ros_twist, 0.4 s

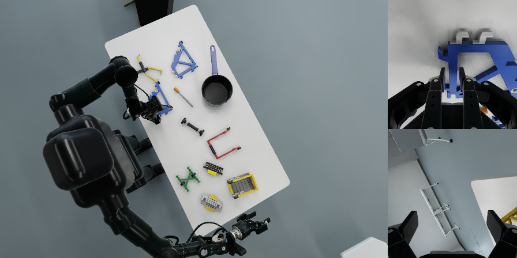R 510 -560 176, 91 -5 -42, -36 40 -84, 88. L 287 151 21, 26 -1 -97, 1 100 0, 26. Camera 320 -207 1512, 7 13 -99, 88 -47 0

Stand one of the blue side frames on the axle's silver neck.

right_twist: {linear: {x: 0.000, y: 0.000, z: 0.000}, angular: {x: 0.00, y: 0.00, z: 0.00}}
right_gripper: {position: 0.088}
left_twist: {linear: {x: 0.002, y: 0.001, z: -0.012}, angular: {x: 0.01, y: 0.01, z: 0.00}}
left_gripper: {position: 0.000}
